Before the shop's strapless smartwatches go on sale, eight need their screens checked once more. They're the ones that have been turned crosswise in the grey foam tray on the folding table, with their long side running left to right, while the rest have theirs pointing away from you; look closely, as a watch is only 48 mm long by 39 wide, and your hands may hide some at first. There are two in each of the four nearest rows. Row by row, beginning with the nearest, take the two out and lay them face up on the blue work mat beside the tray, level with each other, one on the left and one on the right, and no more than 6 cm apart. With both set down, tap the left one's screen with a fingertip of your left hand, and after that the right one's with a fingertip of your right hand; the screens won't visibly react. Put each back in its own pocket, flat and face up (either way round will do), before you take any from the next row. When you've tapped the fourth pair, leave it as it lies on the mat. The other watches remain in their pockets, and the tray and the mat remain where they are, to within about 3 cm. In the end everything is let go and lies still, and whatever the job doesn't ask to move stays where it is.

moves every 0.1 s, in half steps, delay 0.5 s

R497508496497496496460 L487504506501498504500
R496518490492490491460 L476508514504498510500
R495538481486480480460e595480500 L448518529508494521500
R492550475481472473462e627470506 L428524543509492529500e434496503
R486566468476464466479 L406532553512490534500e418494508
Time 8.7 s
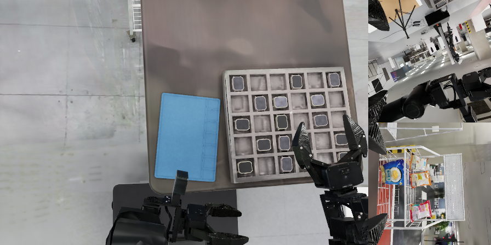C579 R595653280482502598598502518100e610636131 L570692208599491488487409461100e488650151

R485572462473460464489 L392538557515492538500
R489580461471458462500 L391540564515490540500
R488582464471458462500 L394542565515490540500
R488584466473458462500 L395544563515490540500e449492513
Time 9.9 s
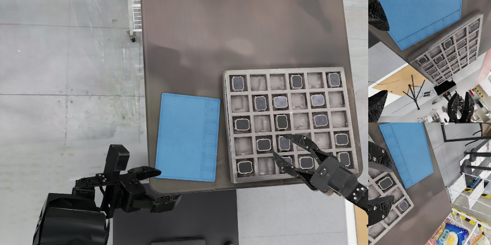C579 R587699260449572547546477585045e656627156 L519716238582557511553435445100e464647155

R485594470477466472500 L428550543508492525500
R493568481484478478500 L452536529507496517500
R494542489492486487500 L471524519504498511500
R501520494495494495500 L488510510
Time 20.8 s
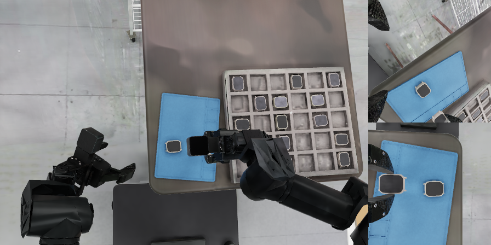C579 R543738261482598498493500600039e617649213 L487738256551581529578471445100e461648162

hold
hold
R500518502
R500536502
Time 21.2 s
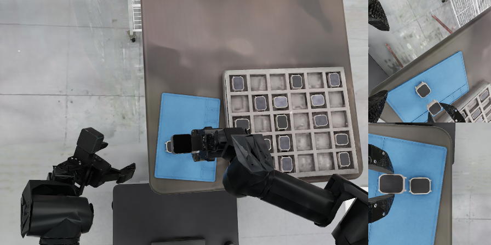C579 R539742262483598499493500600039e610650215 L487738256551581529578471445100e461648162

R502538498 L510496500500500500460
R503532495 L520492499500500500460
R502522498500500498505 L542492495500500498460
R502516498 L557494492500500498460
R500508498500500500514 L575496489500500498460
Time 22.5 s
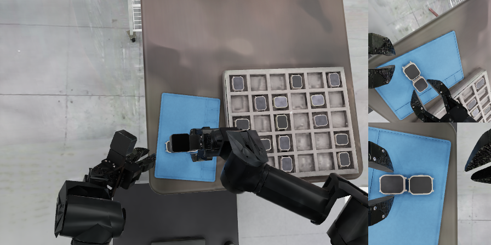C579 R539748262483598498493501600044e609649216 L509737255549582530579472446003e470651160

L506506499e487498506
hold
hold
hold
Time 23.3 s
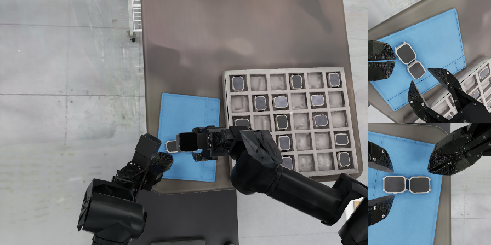C579 R539743262476597498493501600044e613649215 L520740253551581529578470446000e474652162

L519526539e498508547
L512520520e487502531
L501512506
L498510498
L500510498
R498508514 L500506500e483496507
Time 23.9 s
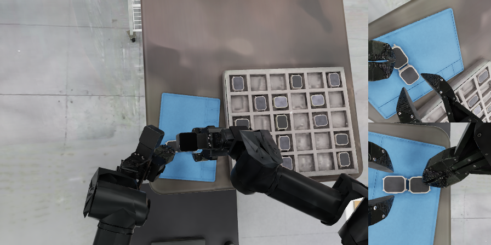C579 R539743262476597498493501600044e613649215 L524745261551581529579470446000e475654168

R499516529 L500506498e479496508
R500522535e486490525 L497490496
R502526532e484490523 L497472496
R503520520 L479452496
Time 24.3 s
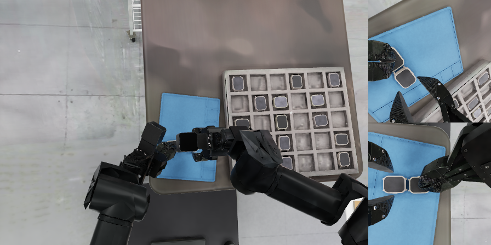C579 R539743262476597498493501600044e613649216 L524747262551581529578470445000e473654171

R503514506 L458446491
R502512502 L424456485
R500510500 L409464477
R500506502 L394484476
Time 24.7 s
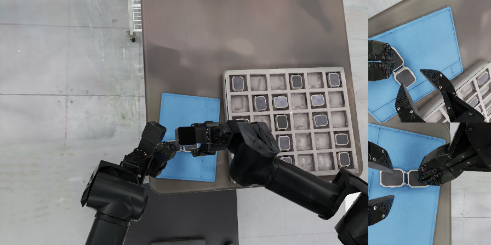C579 R538747268476597498493501600044e610648218 L524744262551581528578470445000e469653171

R500506500 L396498475
R500488500 L406508476
R500472500e520492511 L417512476
R500468490502500498500e520492511 L444512481
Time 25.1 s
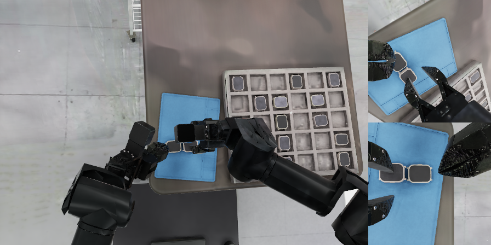C579 R538749268476597497493501600045e609648219 L512734259551581529578470445000e462649167

R502470486503498493500 L461514486
R500490476503498491500 L484508493
R500506478503498491500 L493504495
R499516484
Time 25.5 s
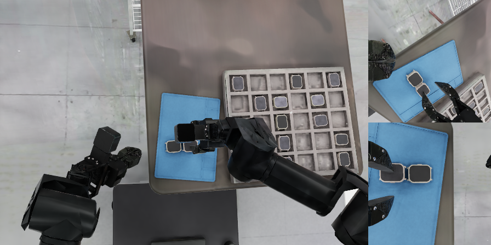C579 R538747267476597497493502600045e609647220 L493734256551581529578470445000e453645163

R498518488
R503512495
R500506498
hold
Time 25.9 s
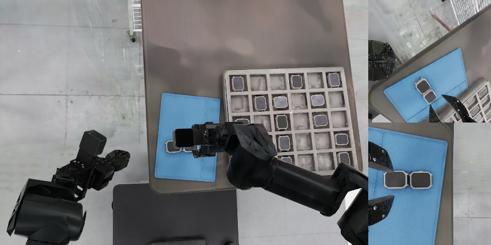C579 R539744264482598499493500600044e611647220 L489736255551581529578470445000e451643162

hold
hold
hold
R500512500
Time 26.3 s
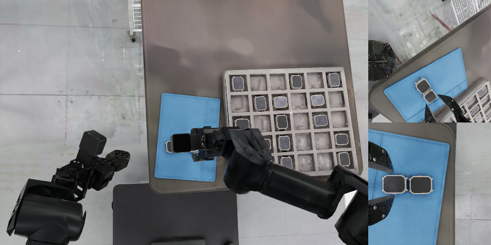C579 R539746262483598498492500600044e610647219 L489736254551581529578470446000e451643162

R500524500
R502522500
R504514499
R502506500500500500484
R500502500500500500484
R500484500500500500488
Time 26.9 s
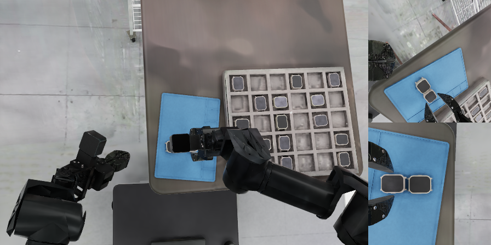C579 R539748262482598499492500600044e609648219 L489736254551581529578470446000e451643162

R500468500500500500490
R507452503500500500490
R515444504502500500490
R540452499
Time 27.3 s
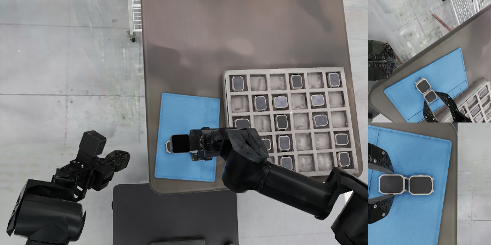C579 R539750262483598499492500600039e609648219 L489736254551581529578470446000e451643162

R561466491e573482501
R595482487e593478488
R611488487
R619494483
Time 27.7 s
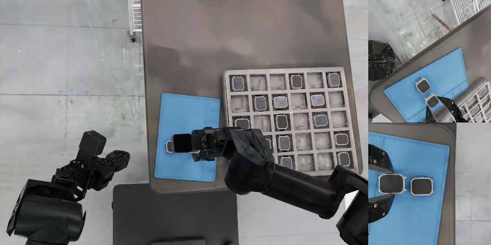C579 R541742262483599498493501600039e614646219 L489736254551581529578470446000e451643162

R617494482
R619494483
R619496483
R619498483
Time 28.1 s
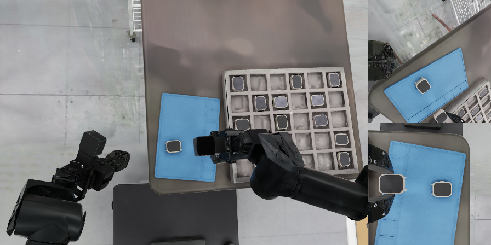C579 R559738260483599499492500600039e631642217 L489736254551581529578470446000e451643162

R619498483
R621500485
R623500485
R627502484
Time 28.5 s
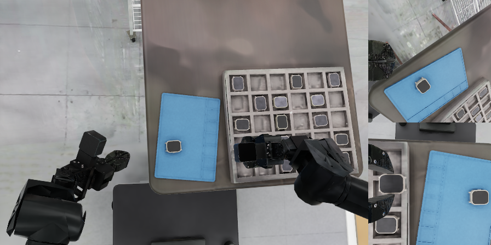C579 R584737256483599499492500600039e650634208 L489736254551581529578470446000e451643162

R629504484e539448467
R613506486e528460473
R601506486
R570506492
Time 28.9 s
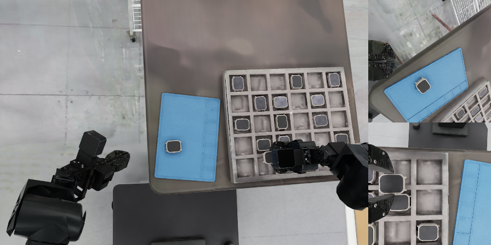C579 R608737252482598499492500600039e664623200 L489736254551581529578470446000e451643162

R548506496
R520504499
R513500502
R505498503
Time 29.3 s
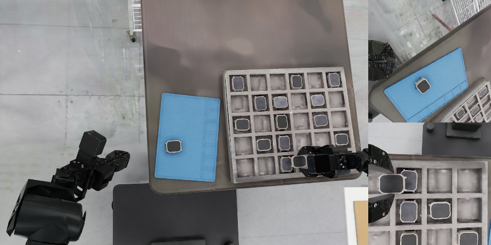C579 R631738249482598499492500600039e670614195 L489736254551581529578470446000e451643162

hold
hold
hold
hold
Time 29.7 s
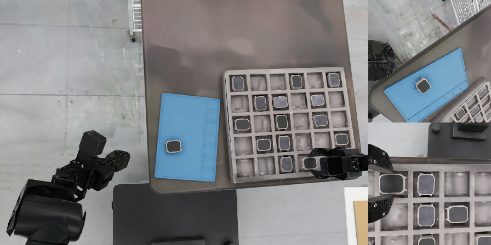C579 R636739248483598499492500600039e672612195 L489736254551581529578470446000e451643162

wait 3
R500512500
R502524500
R498530498
R500530498
R498522498500500500505
R500516498
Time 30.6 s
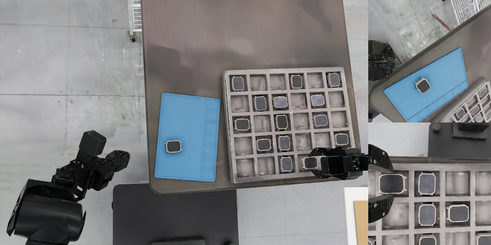C579 R637739249483599499493500600039e671612195 L489736254551581529578470446000e451643162

R498508500500500500514
R498504498
R496488501
R496476499500500500496
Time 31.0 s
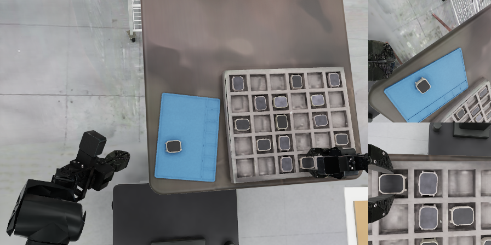C579 R637745248483599499493500600039e670615195 L489736254551581529578470446000e451643162

R482480501500500500493
R466490502498500502494
R428496506
R405496513
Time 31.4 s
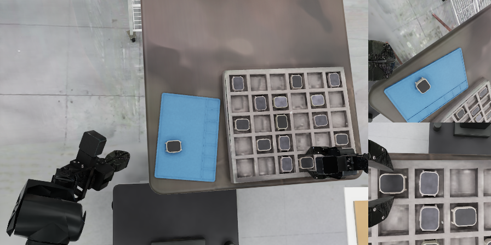C579 R637745248483599499493500600051e669616195 L489736254551581529578470446000e451643162

R373494514
R362496514501498504500
R352496516501496506500
R358498514
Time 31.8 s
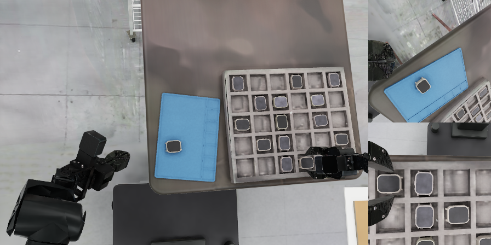C579 R632742249484599498494501600045e669617196 L489736254551581529578470446000e451643162

R358498514501498504500e426570521
R358498514499498506500e419566522
R360500514
R367500517
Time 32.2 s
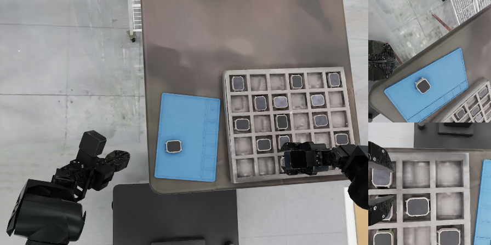C579 R606742253482598498493500600045e660628199 L489736254551581529578470446000e451643162

R362500514500500502500
R367502515
R369504515500498502500
R369506515
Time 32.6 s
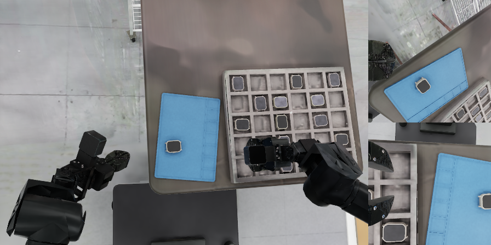C579 R577741256479598498493501600045e644640205 L489736254551581529578470446000e451643162

R385508514500500502500
R399506516
R435514511
R456516506
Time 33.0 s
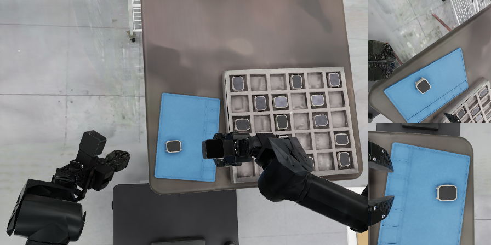C579 R549741259477597498493501600045e624647213 L489736254551581529578470446000e451643162

R484522501
R488518500
R494510501
R496502499
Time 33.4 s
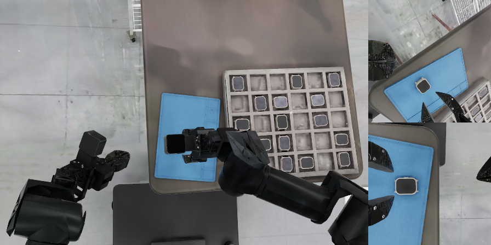C579 R527743262476597498493500600045e606649217 L489736254551581529578470446000e451643162

R496498501e503496508
R496498501e503496508
hold
hold
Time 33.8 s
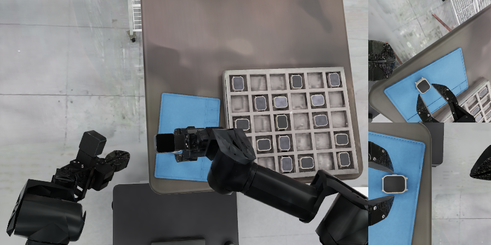C579 R525746262477597498493501600045e600649218 L489736254551581529578470446000e451643162

hold
hold
R500512498
R500524500
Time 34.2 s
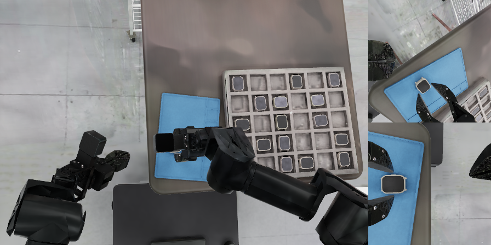C579 R525746262477597498493500600045e600648218 L489736254551581529578470446000e451643162

R502522498
R502514498
R498506500500500502484
R498502500500500502484
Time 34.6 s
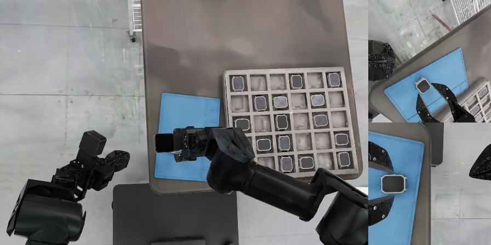C579 R525747262476597498493500600045e600648218 L489736254551581529578470446000e451643162

R500486500498500500488e511492516
R502470502498500500490e520490519
R508450509504500499490
R514442498502500500490
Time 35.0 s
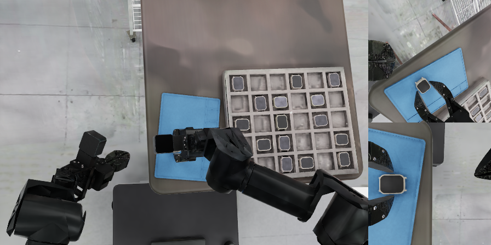C579 R525750262476597498492500600041e599648218 L489736254551581529578470446000e451643162

R536452488
R558464486
R593482474
R605490463
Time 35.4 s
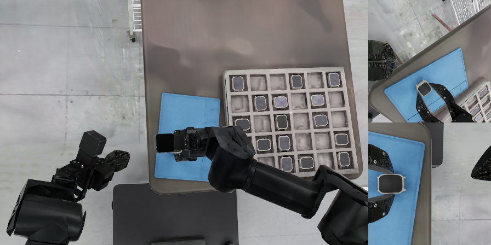C579 R526745262477597498493501600039e603647220 L489736254551581529578470446000e451643162

R615496464
R612496464
R616498466
R614500464
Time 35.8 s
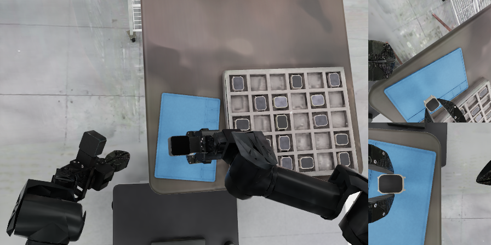C579 R539738258477597498492500600039e618646218 L489736254551581529578470446000e451643162

R600502470
R589504472
R560506481
R541508489
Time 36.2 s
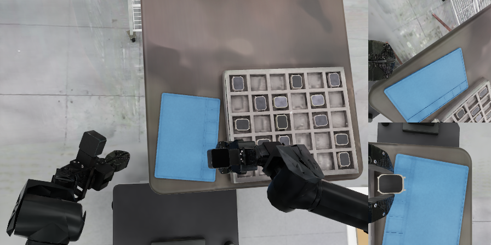C579 R564738251477597498492501600039e639642209 L489736254551581529578470446000e451643162

R515502495
R508500501
hold
hold
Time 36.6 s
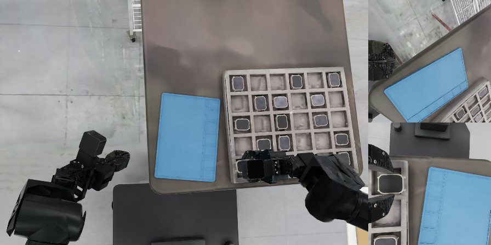C579 R582739245477597498492501600039e653635201 L489736254551581529578470446000e451643162

hold
hold
hold
hold
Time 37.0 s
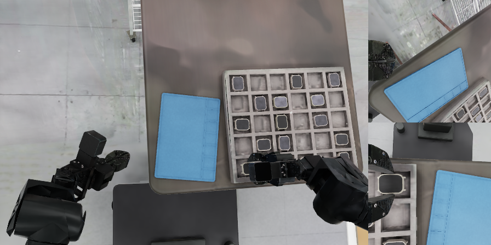C579 R584739245476597498493500600039e655634200 L489736254551581529578470446000e451643162

R496512501
R492524501
R496530501
R502530498
R504524497500500500505
R501518496
R501510496498500500514
R499504496
R502488498
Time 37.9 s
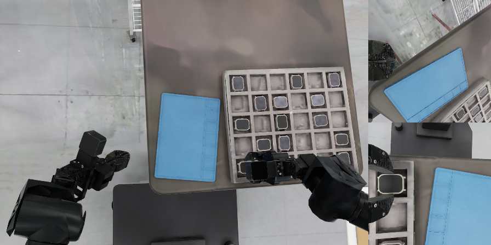C579 R583744245476597498493500600039e653636200 L489736254551581529578470446000e451643162

R502476500500500498496
R510462510500500498494
R518454523502500500495
R539470548502502498500
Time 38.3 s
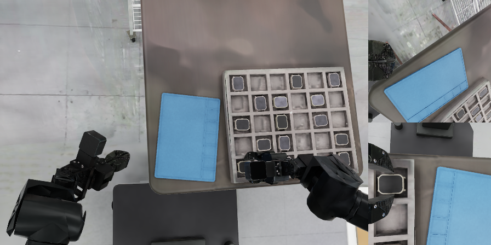C579 R583746245475597498493500600048e653636200 L489736254551581529578470446000e451643162

R553488562501500496500
R565500572
R567504570501502496500
R552512552
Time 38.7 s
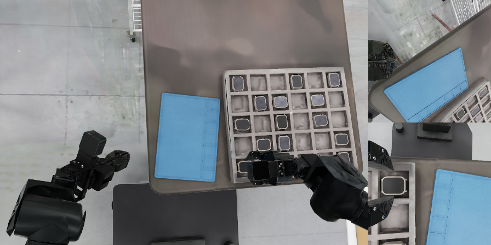C579 R585739246476597498493501600045e655634201 L489736254551581529578470446000e451643162

R535518537
R519520515
R512520508
R505512503
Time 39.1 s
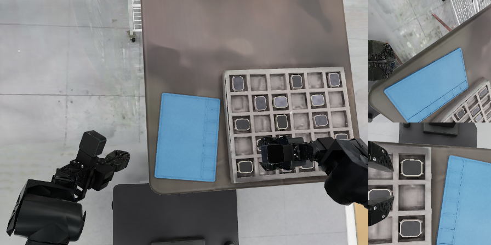C579 R595738259478597498492500600045e657630204 L489736254551581529578470446000e451643162

R502504502
hold
hold
hold
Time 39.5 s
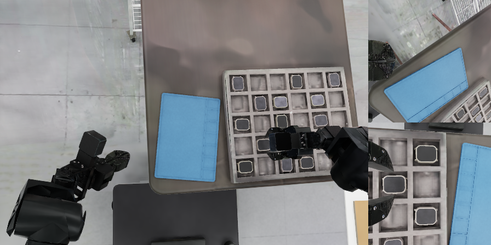C579 R600741264478598498493500600045e656630206 L489736254551581529578470446000e451643162

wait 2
R497512496
R493524495
R495524495500500498495
R501516496500500498495
R504508497500500498485
R502504500500500498487
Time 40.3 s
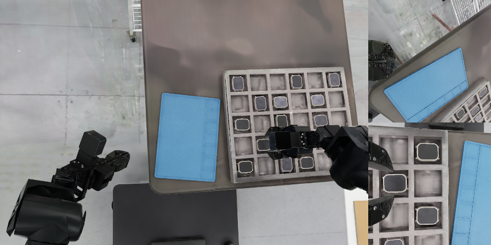C579 R600742264478598498493500600045e655631206 L489736254551581529578470446000e451643162

R500486500500500500490
R500470498500500500490
R494460499500500500490
R482458503
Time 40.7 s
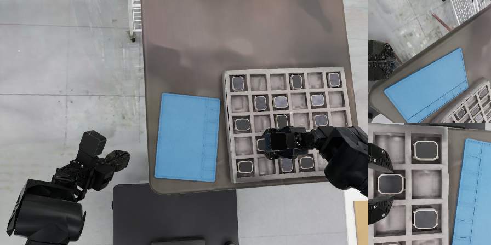C579 R600746263479598498493500600039e654632207 L489736254551581529578470446000e451643162

R454470504
R432484504
R396492496
R379494495
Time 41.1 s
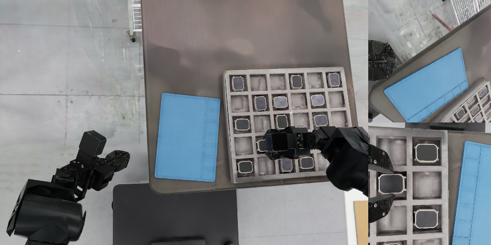C579 R599741263480598498493501600039e654632207 L489736254551581529578470446000e451643162

R369494496
R374496498
R378500497
R378502497e400534521
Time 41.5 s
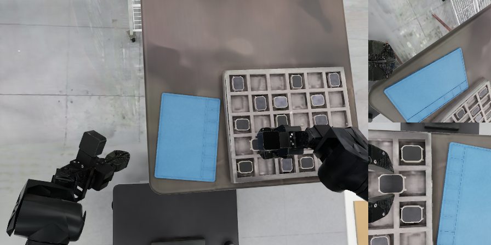C579 R587738263480598498494501600039e649635210 L489736254551581529578470446000e451643162

R378502497e394528519
R379506495
R396506498
R411508501
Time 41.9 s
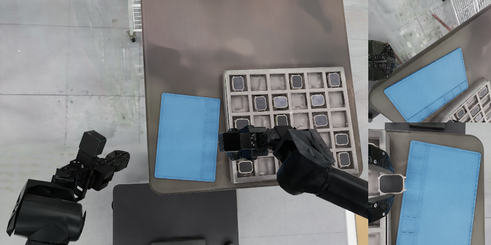C579 R559737262479598498493500600039e632643215 L489736254551581529578470446000e451643162

R444520504
R466530502
R492524499
R498508498
